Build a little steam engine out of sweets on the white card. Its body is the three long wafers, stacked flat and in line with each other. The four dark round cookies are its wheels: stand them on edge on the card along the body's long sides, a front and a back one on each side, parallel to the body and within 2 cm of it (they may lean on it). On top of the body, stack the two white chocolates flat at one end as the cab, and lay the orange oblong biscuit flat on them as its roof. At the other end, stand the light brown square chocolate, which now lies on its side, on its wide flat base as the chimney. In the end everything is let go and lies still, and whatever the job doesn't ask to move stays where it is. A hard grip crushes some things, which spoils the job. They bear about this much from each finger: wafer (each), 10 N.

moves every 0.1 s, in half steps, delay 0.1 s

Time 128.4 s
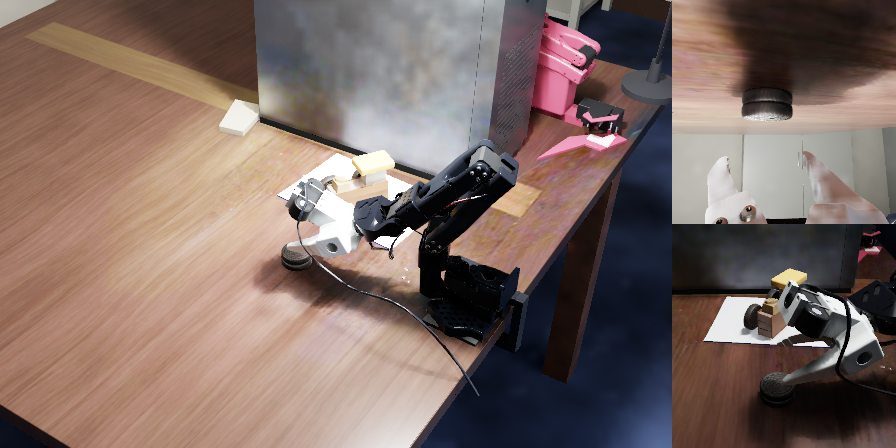C538 R487703490418550530466500406053

R494516510
R494512510
R496512508
R494510506
R492510506
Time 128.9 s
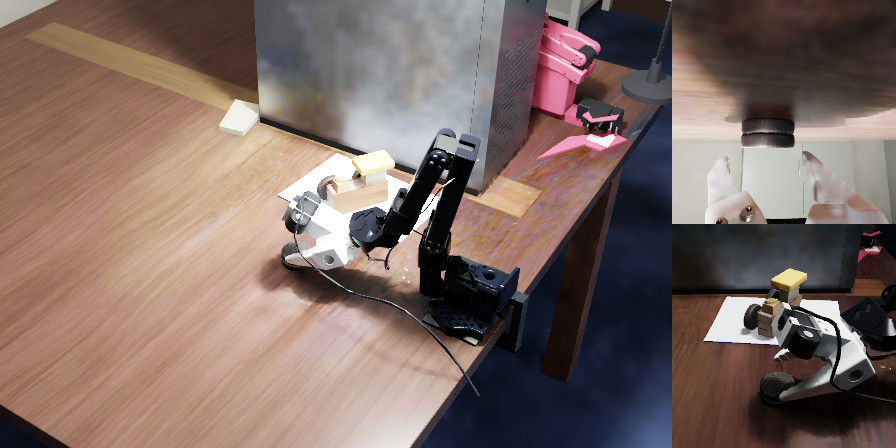C538 R486708490419551530466500406053

R496506506
R496504506
R496504508
R496502508502502502476
R498500506500502500476
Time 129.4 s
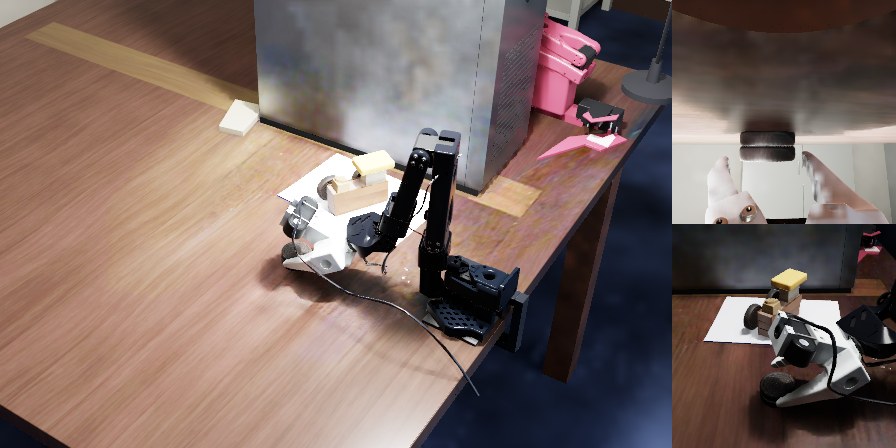C538 R486710491420552530466500406050

R496496504502502502483
R496494504502502502490
R496494506502502502490
R498496506502502502490
R498496504
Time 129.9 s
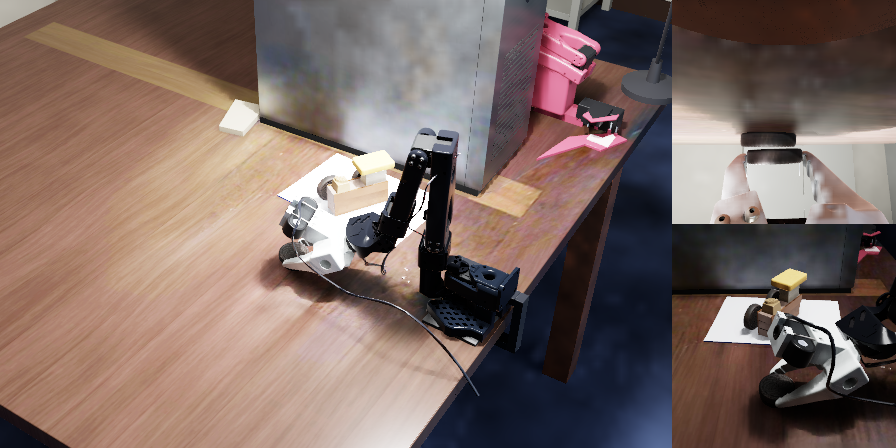C538 R486710491420551530465500406040

hold
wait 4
R502482498500500498490
R506464494498500496490
R508434504510498494490
R510416516520496488490
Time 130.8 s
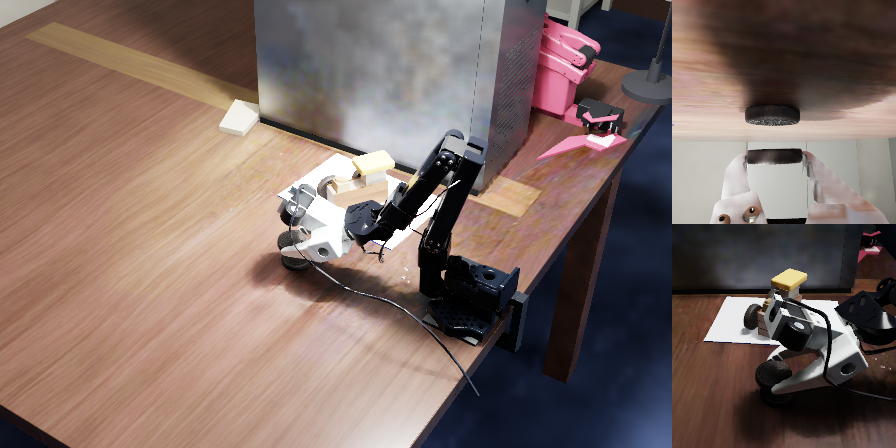C538 R486704492421553531464502407040

R515410526524496485490
R523414533526498483490
R535438535523502476490
R541450537521504474490
R526474523543474465490
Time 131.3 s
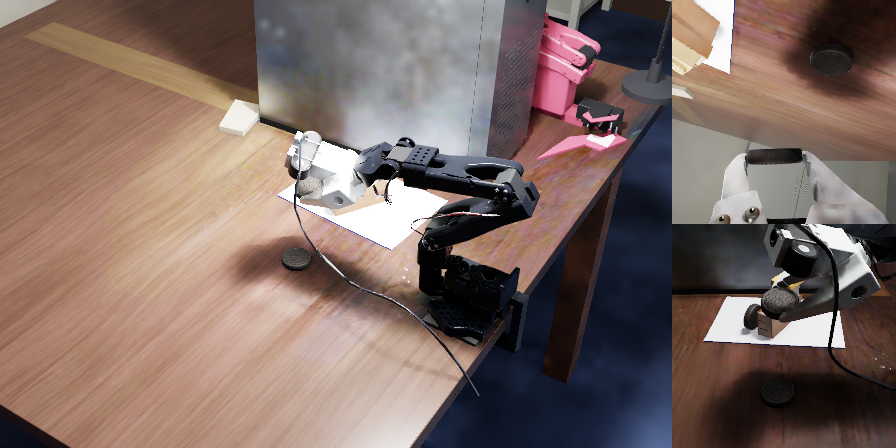C538 R493687499433562541469528409040

R506492506563446455490
R500502498563438451490
R502504500565438451490
R502504500565440451490
R502504500563440451490
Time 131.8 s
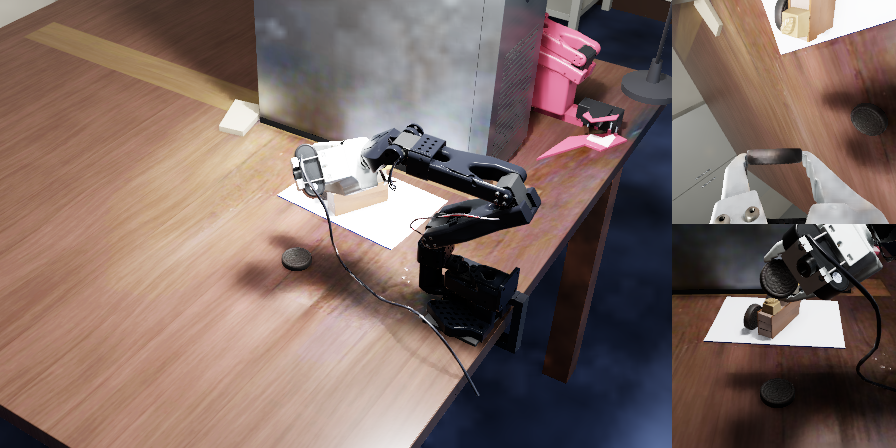C538 R494683501436562546531575442040

R502504500563440451490
R502504500563440451490
R502506500563440449490
R502506500561440447490
R524498515539468455490
